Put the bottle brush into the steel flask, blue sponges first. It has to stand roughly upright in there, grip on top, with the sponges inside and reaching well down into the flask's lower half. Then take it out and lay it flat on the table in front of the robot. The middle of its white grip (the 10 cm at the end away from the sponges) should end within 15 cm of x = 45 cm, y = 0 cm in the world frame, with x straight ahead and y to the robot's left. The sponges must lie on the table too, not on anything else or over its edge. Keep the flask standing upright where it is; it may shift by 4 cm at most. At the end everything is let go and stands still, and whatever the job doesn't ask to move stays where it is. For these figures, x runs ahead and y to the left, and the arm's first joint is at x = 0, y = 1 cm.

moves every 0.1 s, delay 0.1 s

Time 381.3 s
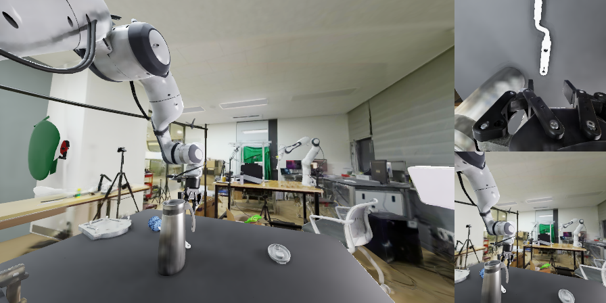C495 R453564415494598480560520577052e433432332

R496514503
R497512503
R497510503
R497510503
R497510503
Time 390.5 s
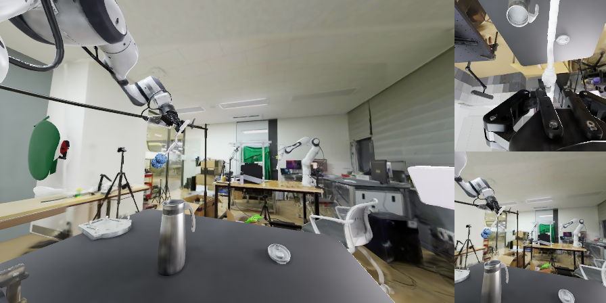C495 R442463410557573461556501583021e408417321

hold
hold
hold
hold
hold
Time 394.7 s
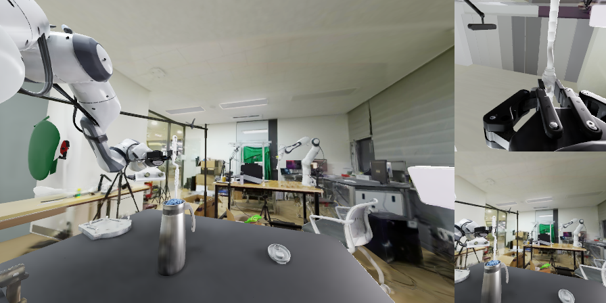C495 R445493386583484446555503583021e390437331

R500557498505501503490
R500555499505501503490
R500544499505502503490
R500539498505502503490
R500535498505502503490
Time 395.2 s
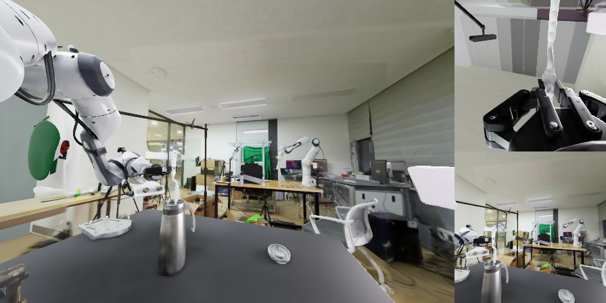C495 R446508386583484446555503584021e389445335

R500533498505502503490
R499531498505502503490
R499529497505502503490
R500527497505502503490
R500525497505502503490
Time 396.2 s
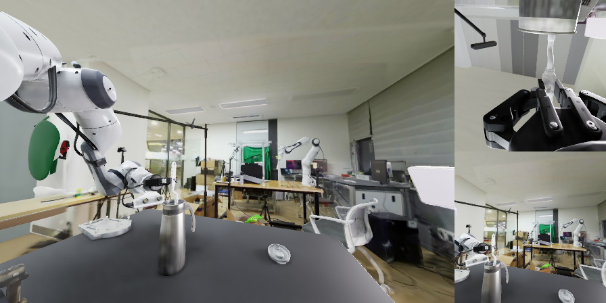C495 R446519386583484447555503584021e388453338

R500515496505502503490
R500514495505502503490
R500513495505502503490
R500511496504502503490
R500507498503501502490
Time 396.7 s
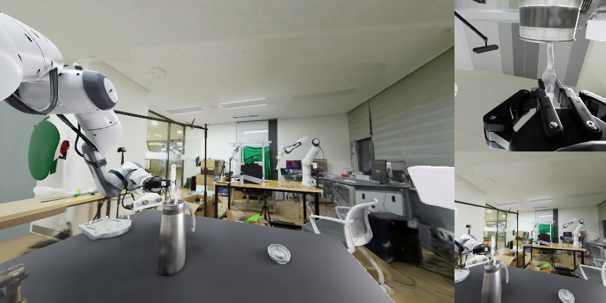C495 R446522386583486445555501583021e389454338

R500503499
hold
hold
hold
hold
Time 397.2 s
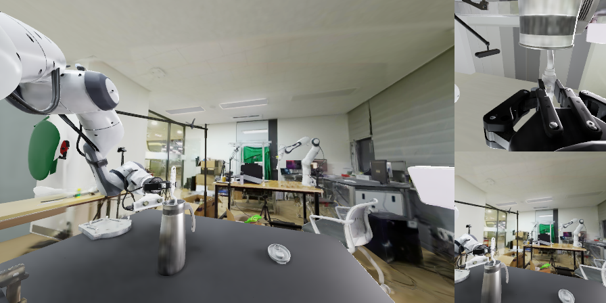C495 R446523386582489444556500583021e389454339

R500498499
R500498499
R500498499
R500498499
R500498499
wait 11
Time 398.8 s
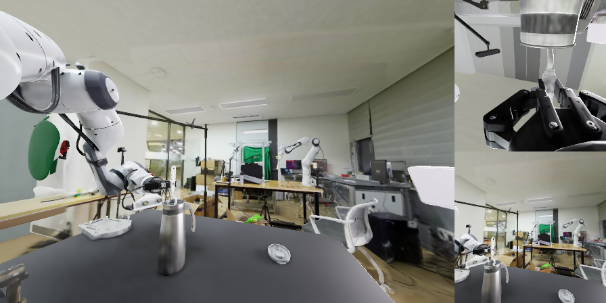C495 R446523385582489444556500583021e389452338

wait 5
R500487501
R500473501
R500455501
R501440500
R501430500
R501426500497499499490
R501426500496499499490
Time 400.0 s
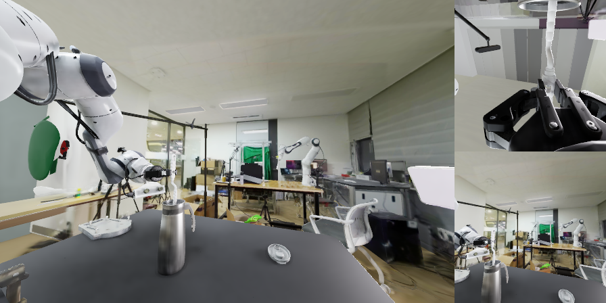C495 R445509386582492443557498582021e390443335

R501426500496499499490
R501427500496499499490
R501428500496499498490
R501428500496499498490
R500428500496499498490
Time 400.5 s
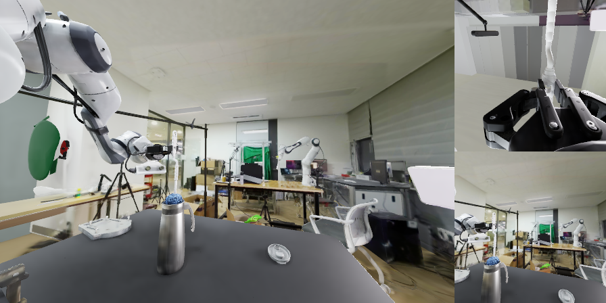C495 R446484386582492443557498582021e392430327

R506435499497501500490
R511443498498502502490
R518460496502506507490
R522474495505509511490
R525489495509512515490
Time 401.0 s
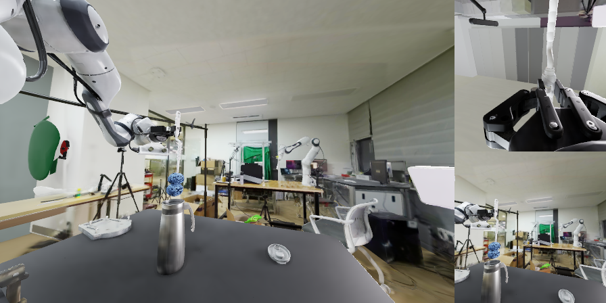C495 R449466384581498441559499581021e395421321

R526501496512514518490
R528510499514514518490
R528515500516514518490
R529521500517513517490
R529525500518514515490
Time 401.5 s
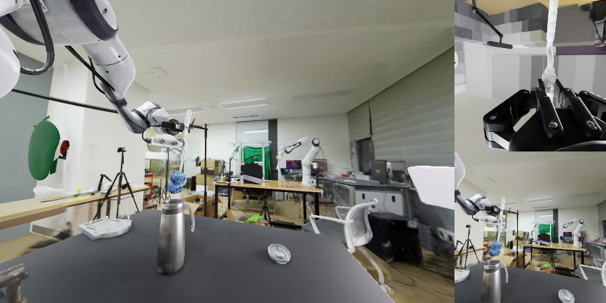C495 R459468380568524431571502570021e404417320

R528530499518514514490
R527533499518514514490
R519524500514510510490
R518526499513509509490
R518530497514509510490
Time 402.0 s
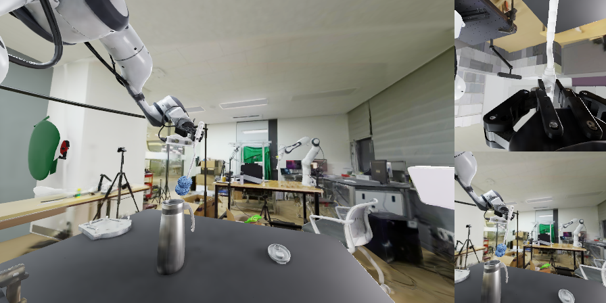C495 R470479379549550429581503558021e413415319

R514527497511508508490
R517530495512509509490
R518533495513510509490
R516530495512509508490
R517533494513509508490
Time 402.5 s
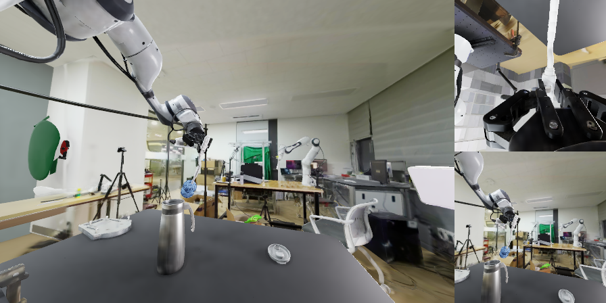C495 R476492378534566433587505550021e418412316

R517536494513510509490
R514534495512509508490
R515536495513510508490
R515538495513510508490
R514537495513510507490
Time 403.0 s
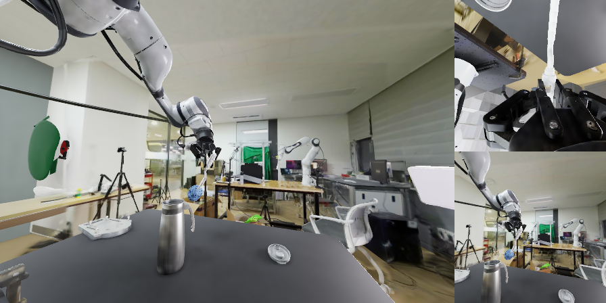C495 R481504376520578441591507541021e423411314

R514539495513510507490
R513540495513510507490
R512539495513510507490
R512541495513510507490
R512542496513510507490
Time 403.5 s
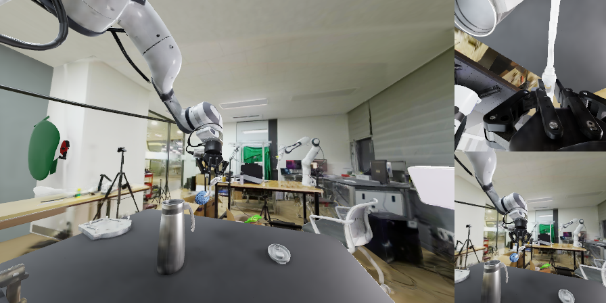C495 R486522374504589455595510529021e428410312

R512541496513509506490
R512543497513508506490
R512545498513508506490
R512546498513507506490
R512548499513507506490
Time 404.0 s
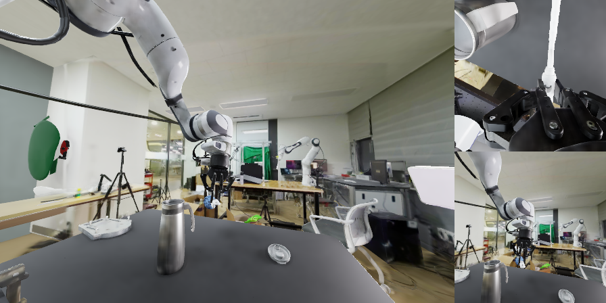C495 R489538372492596472598513516021e432410312

R511550500513507505490
R511550501513507505490
R510551501512506504490
R509552501511505503490
R509553501510505503490
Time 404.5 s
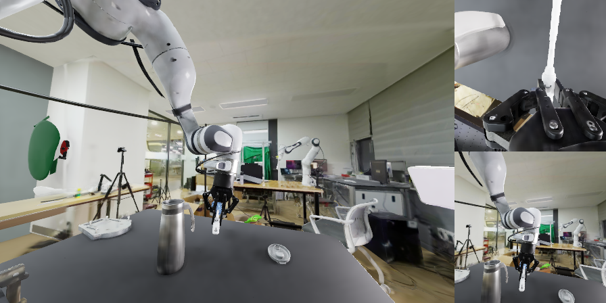C495 R490556371483598491598517505021e437413314

R508541502507502502490
R508542503505500502490
R507544505503498501490
R506547505503498501490
R506542505502497501490
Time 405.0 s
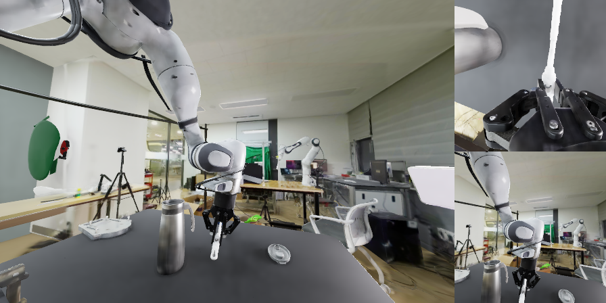C495 R490570369482598499598518499021e442419319

R506540506502497501490
R507535509502496501490
R508532511502496501490
R508529511502496501490
R508526510502497501490
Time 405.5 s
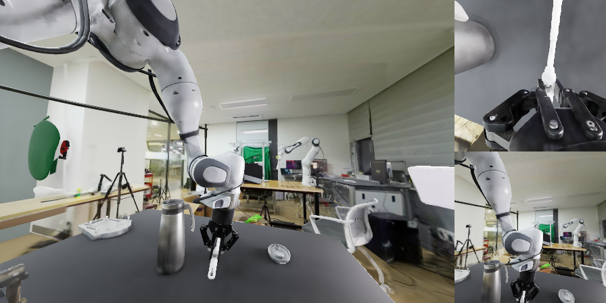C495 R489581368482598500598518499021e445425323

R508524510502497501490
R508522509501496501490
R508521509501496502490
R507520510502496502490
R507520510502496502490
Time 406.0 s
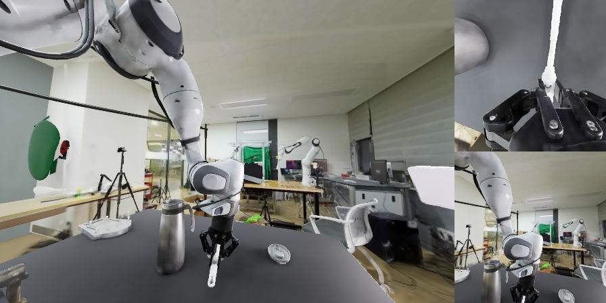C495 R489586368482598499598518499021e447429326

R507518509502497501490
R508515509502497501490
R507512509502496501490
R507511509502496502490
R507510509502496502490
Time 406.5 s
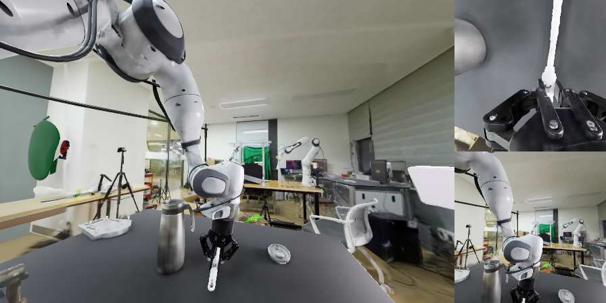C495 R489588368482598499598518499021e447431327

R507510508502497502490
R506510507501497502490
R504507505
R500504503
R497501502
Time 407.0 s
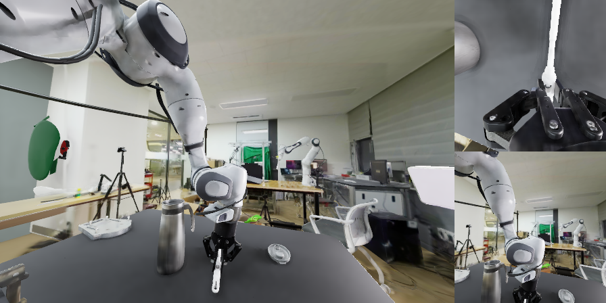C495 R492591370482598501598518502021e449433328

R496499501
R497498500
R498498498
R499498498
R499498498
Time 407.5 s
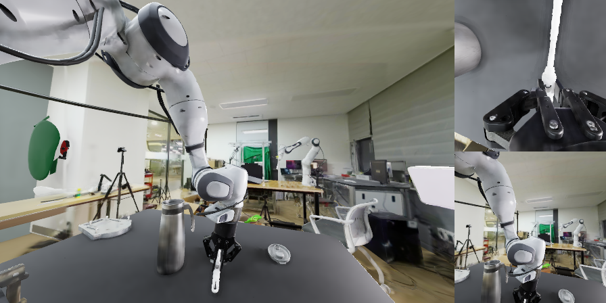C495 R491591371480598500598520502021e450434328

R499498498
R500498498
R500498498
R500498498
R500498498
R500498498
R500498498
R500498498
R499498498
R499498498
R499498499
R499498499
R499498499
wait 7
R500501501500500499530
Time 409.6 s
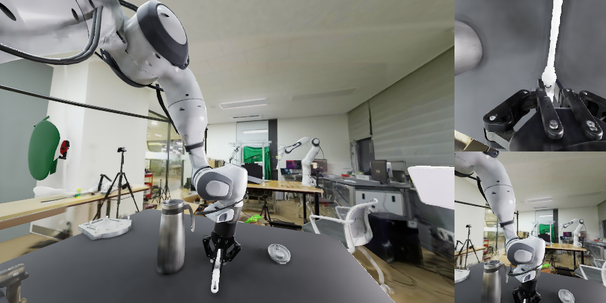C495 R491591370480598500598520502021e449433328

R500501501500500499530
R500501501500501499530
R501501500500501499521
R501501500500501499513
hold
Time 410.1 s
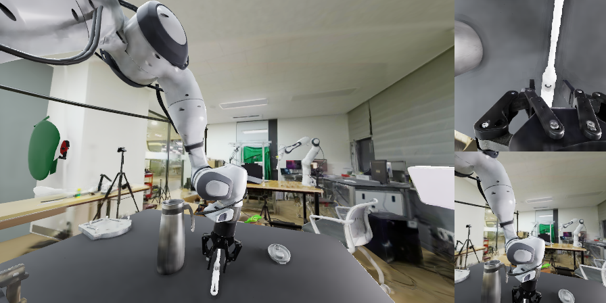C495 R491591371480598500598520503050e449433328

hold
hold
hold
hold
hold
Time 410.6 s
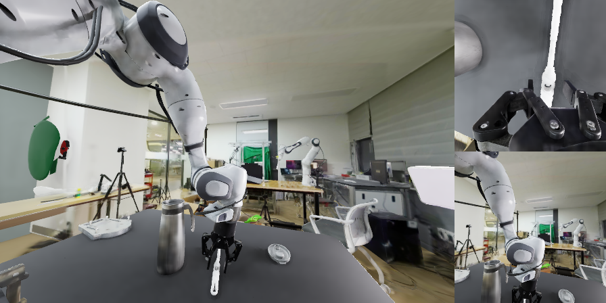C495 R491591371481598500598519502052e449433328

hold
hold
R500491500
R500483500
R500466498
R499452496
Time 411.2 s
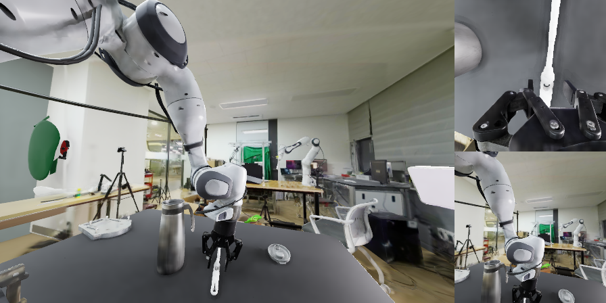C495 R492589371482598501598518502052e448432327

R496441491
R494436487499499503500
R493435481498498503500
R493436478498498503500
R493455481498498502500
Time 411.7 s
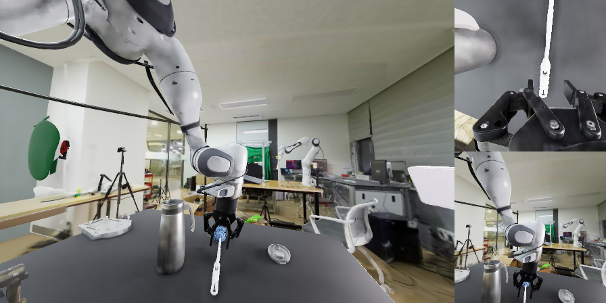C495 R493570370483598502599517501052e443420319

R493472485498499502500
R494488489497499502500
R496496491497498502500
R498499494497498501500
R500499495497498501500
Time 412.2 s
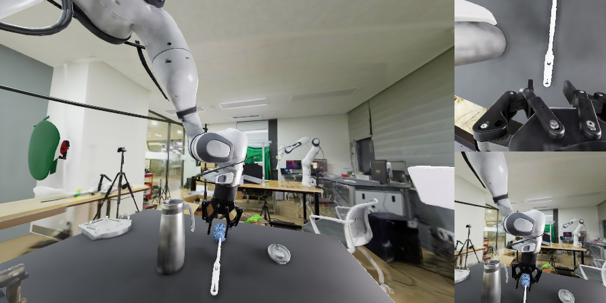C495 R491561367482598503598518501052e440413312

R501498497
R501498499
R502497501
R502498503
R502498503
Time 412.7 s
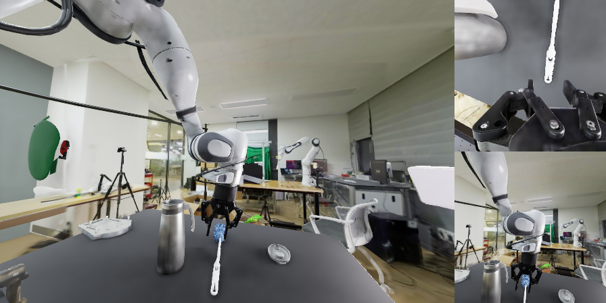C495 R491561365481598500598519502052e440413312

R501499503
hold
hold
hold
hold
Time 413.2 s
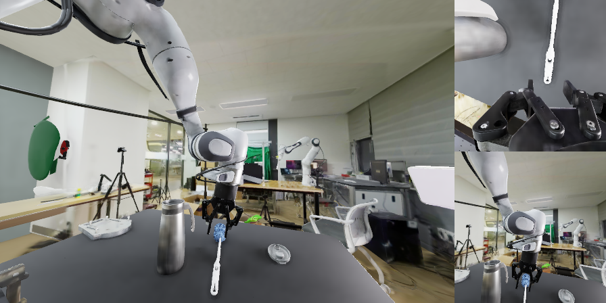C495 R491561366481598500598519502052e440413312

hold
hold
hold
hold
hold
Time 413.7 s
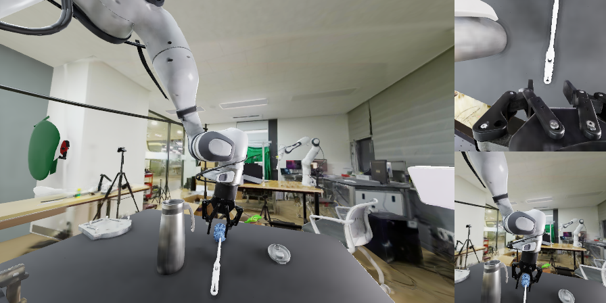C495 R491561366481598500598519502052e440413312

hold
hold
hold
hold
hold
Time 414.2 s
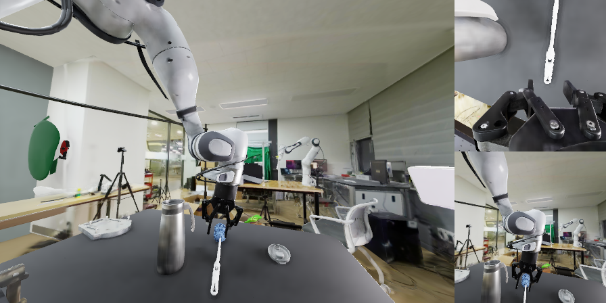C495 R491561366481598500598519502052e440413312

done
